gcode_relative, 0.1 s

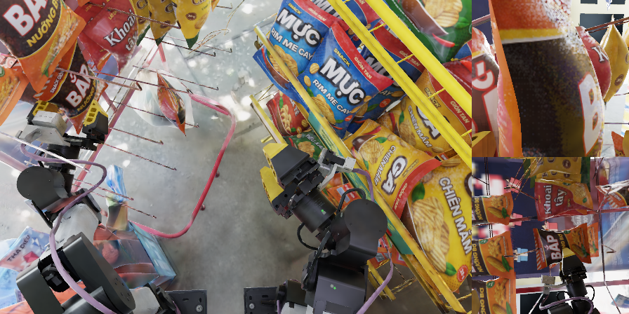R 248 -84 889, 79 61 -7, -7 -3 -100, 94. L 408 290 831, 96 -18 21, -19 -98 1, 79. Camera 68 -12 1427, 34 -3 -94, -4 -100 2

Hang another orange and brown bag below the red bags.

T2 G91 G1 X2.2 Y-0.4 Z0.5 A0.0 B0.0 C0.0 S80.3
